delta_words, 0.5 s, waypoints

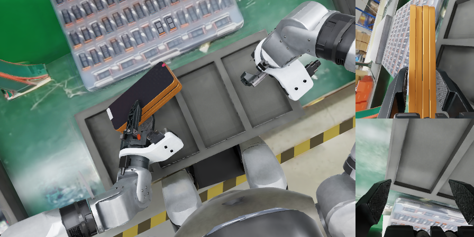R 139 647 135, -1 100 0, -74 0 -67, 82. L -102 618 45, 4 44 90, 48 78 -40, 32. Camera 741, -6 100 4, 100 6 0

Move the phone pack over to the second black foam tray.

R right 0 open 1 L left 105 up 4 near 33 tipnear 15 ccw 22 tipright 24 close 32
